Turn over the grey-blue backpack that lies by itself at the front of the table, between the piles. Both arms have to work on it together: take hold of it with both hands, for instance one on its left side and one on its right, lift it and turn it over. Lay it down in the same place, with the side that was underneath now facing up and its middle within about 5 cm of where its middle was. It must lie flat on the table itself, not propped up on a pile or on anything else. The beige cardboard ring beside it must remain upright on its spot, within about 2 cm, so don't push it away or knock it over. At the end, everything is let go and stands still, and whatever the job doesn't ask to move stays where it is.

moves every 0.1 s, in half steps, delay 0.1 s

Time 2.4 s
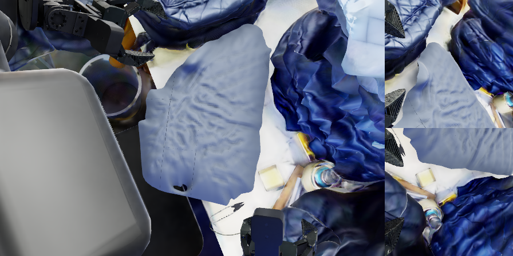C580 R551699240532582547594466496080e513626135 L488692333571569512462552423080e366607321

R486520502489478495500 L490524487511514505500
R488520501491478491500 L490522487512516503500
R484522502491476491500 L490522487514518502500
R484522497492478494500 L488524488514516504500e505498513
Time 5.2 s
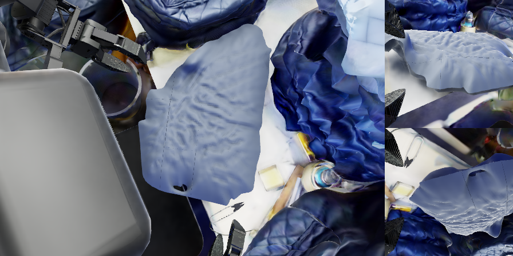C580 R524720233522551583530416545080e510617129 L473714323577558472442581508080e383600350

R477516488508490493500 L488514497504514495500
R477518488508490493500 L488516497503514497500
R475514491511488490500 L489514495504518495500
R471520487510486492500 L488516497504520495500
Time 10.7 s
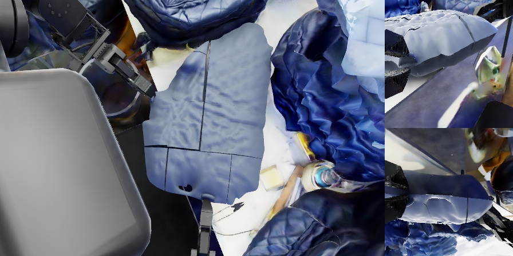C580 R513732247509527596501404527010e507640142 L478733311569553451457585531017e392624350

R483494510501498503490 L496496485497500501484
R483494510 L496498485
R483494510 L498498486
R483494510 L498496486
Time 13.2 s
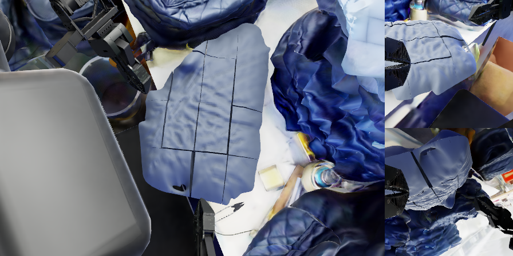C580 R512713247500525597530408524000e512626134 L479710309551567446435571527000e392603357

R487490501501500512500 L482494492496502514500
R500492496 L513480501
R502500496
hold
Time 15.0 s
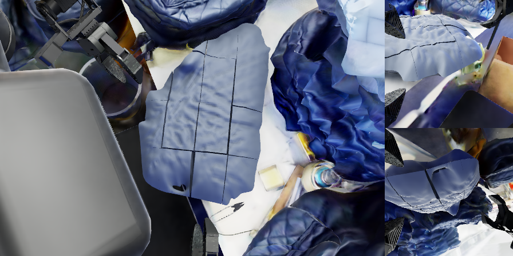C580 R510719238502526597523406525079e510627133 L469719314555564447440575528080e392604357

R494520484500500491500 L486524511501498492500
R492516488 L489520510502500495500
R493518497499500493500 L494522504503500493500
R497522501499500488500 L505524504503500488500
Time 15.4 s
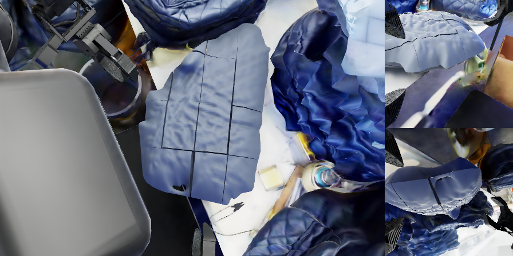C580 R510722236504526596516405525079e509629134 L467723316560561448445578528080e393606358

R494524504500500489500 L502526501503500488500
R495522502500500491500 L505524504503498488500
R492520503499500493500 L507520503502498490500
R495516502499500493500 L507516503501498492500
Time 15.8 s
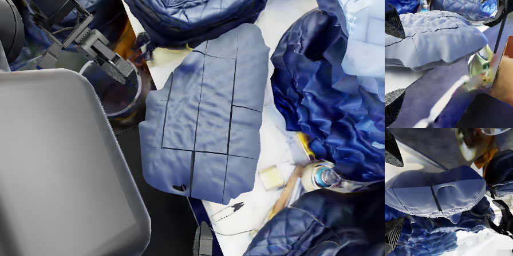C580 R510727236506526596508404525079e507632136 L467728316565557449451582530080e393612355

R495510506 L511510500501498494500
R495506511499500497500 L512506497
R496506514 L515504496502500496500
R496504514501500498500 L513504495
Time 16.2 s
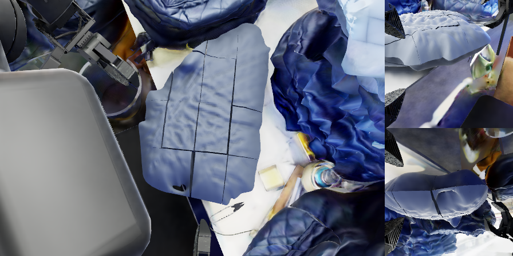C580 R510728238507526596506404526079e507634136 L469729315566555449453583530080e391615353

R498504514 L509504495
R500506511499500497500 L510502498501500498500
R500504511 L509502495
R500502511 L509504495501498498500
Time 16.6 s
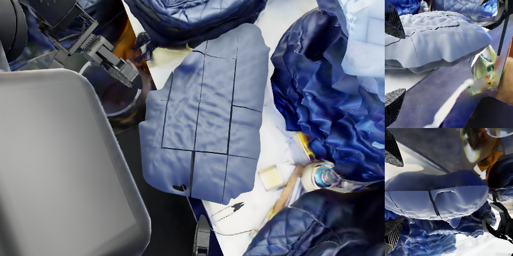C580 R510729240508527596505404526079e506635137 L471730314567555450454583531080e391617352

R499502513501500498500 L509504495500498496500
R499502513 L509504495
R500504511499500497500 L510504498
R500504511 L508502497
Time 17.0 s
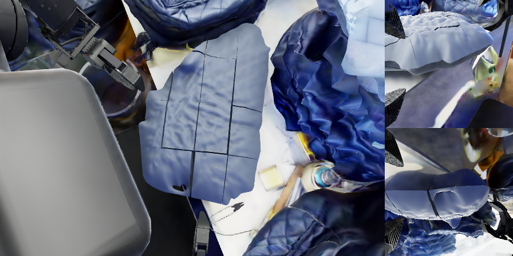C580 R510729242508526596504404526079e506636138 L473731313568554450456584530080e390619351

R500504511501500498500 L508502497501500498500
R499502513 L509504495
R500502509499500497500 L508504497501500498500
R502502505 L504502500
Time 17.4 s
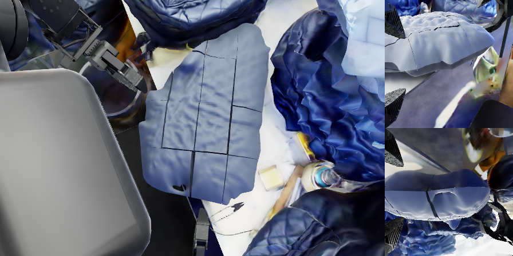C580 R511730243508527596502404527079e506637139 L474731312569553450457585531080e390620350

R500498504
hold
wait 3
R499502506 L503504497496500494500
R500504509 L507508494493500490500
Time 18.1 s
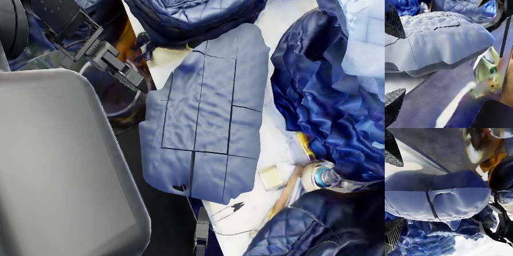C580 R510730244508527596502404527079e506637139 L475731312570551450459586530080e390622349

R501504507 L507510494493500490500
R502504505 L510508498493500490500
R500504504 L508508497494500493500
R500504504 L508508497494500493500
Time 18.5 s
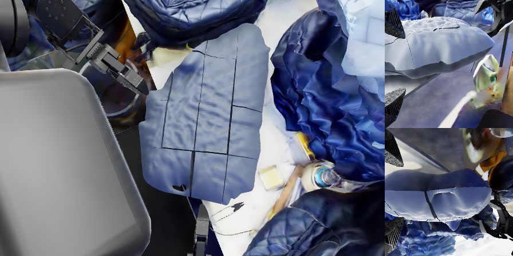C580 R511730246508526596502404526079e506638140 L476733311573544447464590526080e391627346

R501504503 L505504498496500494500
R501504503 L505506498496498494500
R500504504 L506506496496500494500
R500504504 L505508494494500493500
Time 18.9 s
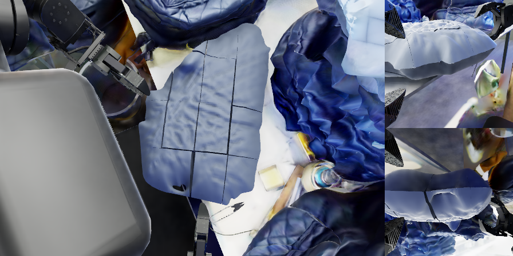C580 R511731247508526596502404526079e506639141 L477734310575539446468592523080e392632344

R502504505 L508506497494500493500
R502506505 L506508496494500493500
R500504504 L508506497494500493500
R500504504 L506508496494500493500
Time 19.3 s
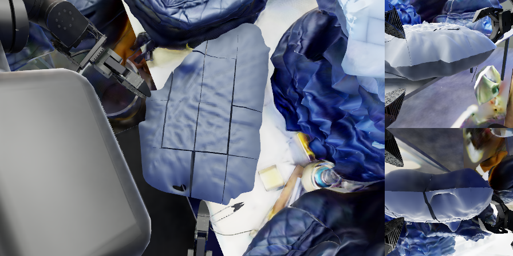C580 R511731248508526596502404526079e506640141 L478735309577533445473595519080e394636341

R500504504 L506506496496500494500
R501504503 L504504500
hold
hold
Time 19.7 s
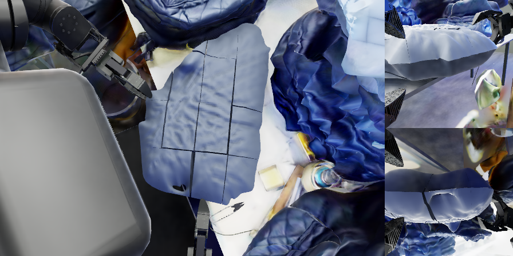C580 R511731249508526596502404526079e506640142 L479736309578530444476596517080e395639340

hold
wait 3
R500500500500500500460 L500500500500500500460
R500500500500500500460 L500500500500500500460
R500500500500500500460 L500500500500500500460
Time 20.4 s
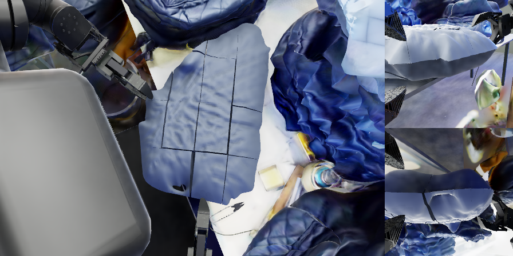C580 R511732248508527596502404527055e506640142 L479736309578529444477596517055e395639340

R500500500500500500460 L497504501502500501460
R500500500500500500460 L497504501502500501460
R499498502502500501468 L497506501501500503466
R494496504502498501481 L496510498501500503475
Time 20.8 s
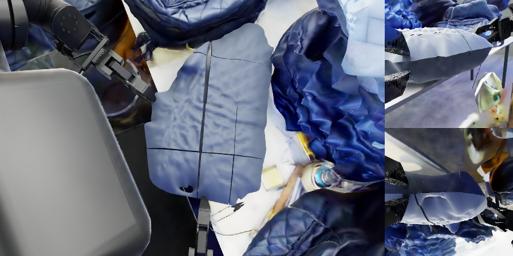C580 R512732248509527596502404527009e506640142 L479734309578527444478596516021e395639340

R491498505502498501491 L496512498503500503480
R489498504502498501491 L496512498504500506488
R489498504502498501491 L496512498504500506490
R487498505 L496512500503500503490
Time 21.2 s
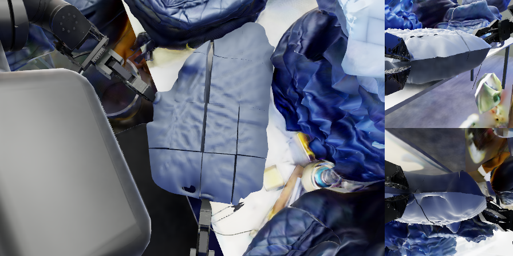C580 R513732248509527596501404527009e506640142 L479734309578527444478596516010e395638340

R487496505 L496512500503500503490
R487496505 L495512498
R487498505 L496512498
R487498505 L496512498
R487496505 L496512498
R487498505 L496512498
R487498505 L496512498
R487498505 L496512498
R487498505 L496512498
R487492505502498505491 L496502498502500505491
R488486503501498507491 L496494498502500510491
R488476503502498510491 L495480498501502512491
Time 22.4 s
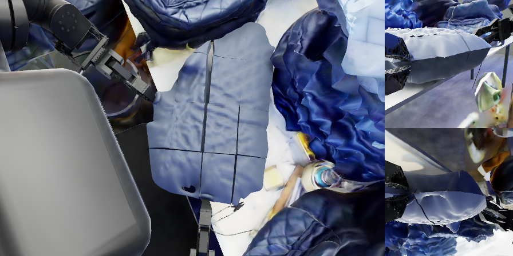C580 R513731248509527596503404527009e506639141 L479734309577531445474595517010e394635342

R489468504505498513491 L497466497501502513491
R495462502506498516491 L501448494500502515491
R498458499506498516491 L501438492500504515491
R499450497505498518491 L500432491500504520491
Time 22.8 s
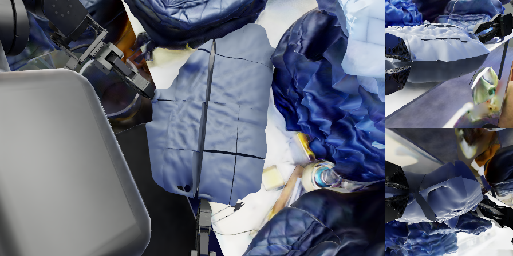C580 R511724247504525597516404524009e509635138 L479724309572542444461590518010e393621351

R499446497505498522491 L498428490500504524491
R501444498506498525491 L496426489499504526491
R502444496506498525491 L494432489497504525491
R502466496502498514491 L490460487499504517491
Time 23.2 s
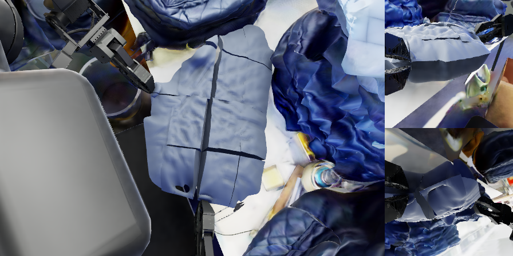C580 R510715247500522597531407521009e511630136 L480712309564553444447583518010e394607358

R499464497502500514491 L488458488498502519491
R494452495504500526491 L488444488496502529491
R487446490505500528491 L493428486494502528491
R482446487505500528491 L490432483494502528491
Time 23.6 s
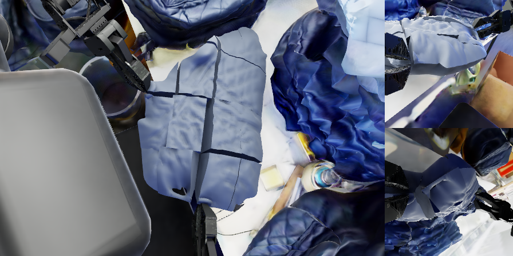C580 R509708245496521598546413520009e512624133 L477702307551563442432571517010e388601355

R473452486501500531491 L483440479491500529491
R472456485500500530491 L479446478491500529491
R470458484502500529491 L478452477491502529491
R471462482501500531491 L478454477491502529491
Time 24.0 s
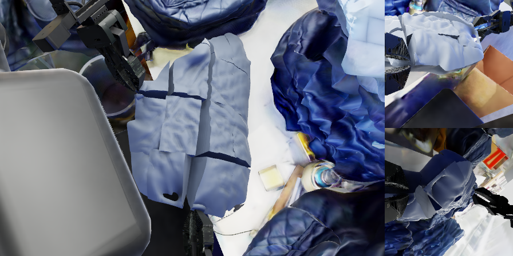C580 R504699241492520598566427520009e512618130 L472691303534571438415552513010e385596352

R470468484500498530491 L479462479491500529491
R473470488500498530491 L479466479491500529491
R474472489500498530491 L479470479491500529491
R476474489500500530491 L479470479491500529491
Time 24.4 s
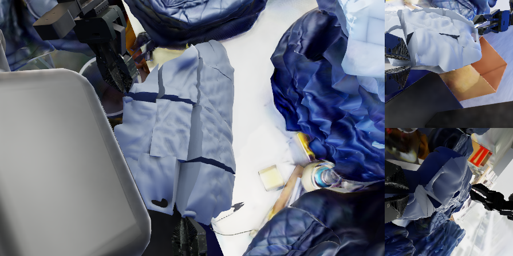C580 R499695238487519597578442522009e512616129 L468685301520573434407535510010e385594353

R481480489499500526491 L480474480490502526491
R481482489500500524491 L480476480490502522491
R484484493500500520491 L482480481492500518491
R484484493498498519491 L482480481494500519491
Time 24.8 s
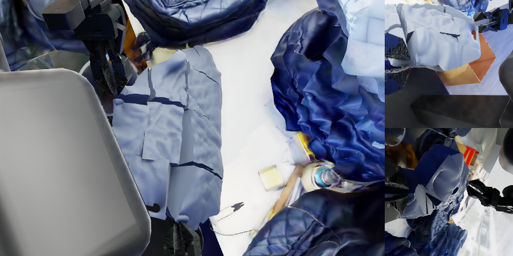C580 R496692236483518597587456523009e512615128 L464681298508571430402518507010e387593354

R484482493499498522491 L481478478492500523491
R485482493500500520491 L481480478491500520491
R484484493497500521491 L479482478492500518491
R484484493496500523491 L478480477491498520491
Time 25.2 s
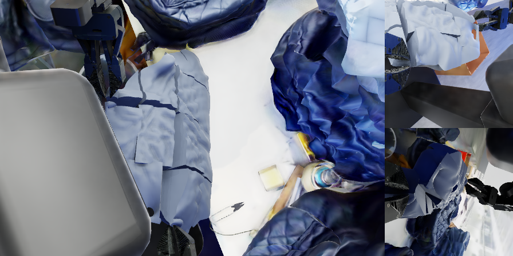C580 R493690234480518596592470525009e511614128 L460678296498569427400503505010e387592355

R484484493499500522491 L479480479489498519491
R484484493497500521491 L477482479489498519491
R482486492495500522491 L476484476490496522491
R484486493495500520491 L478484477491496520491
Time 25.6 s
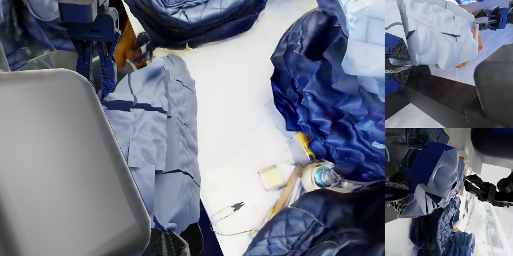C580 R490688232477518596595484526009e511612127 L456675293491563423401488502009e388592355

R482488492495500522491 L478486477490494517491
R481490494492500523491 L476490476489492519491
R483492494494498519491 L477492479490492517491
R486500496493498515491 L480500480492492514491
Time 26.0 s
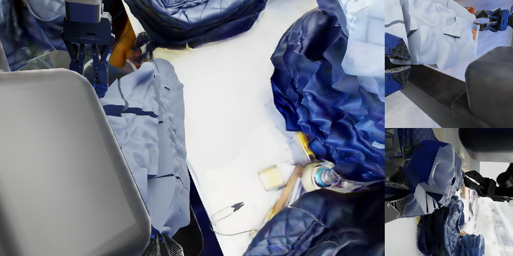C580 R487687230473520594596500528009e510610126 L452674290488558419403476498009e387591354

R488508497492500514491 L483508484493490510491
R487508499492500512491 L485510485493488510491
R486506498495500511491 L486510487494490508491
R489504500495500511491 L488510488494492508491
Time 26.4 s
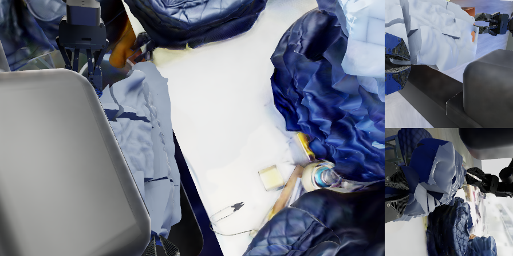C580 R485690229471524593596509528009e510609126 L449676288490554417405470492009e386591354

R491502500497500507491 L493506490496494505491
R492500503 L494506493497496503491
R493504501499500506491 L494508493497496503491
R493506501498500505491 L494510493498494505491
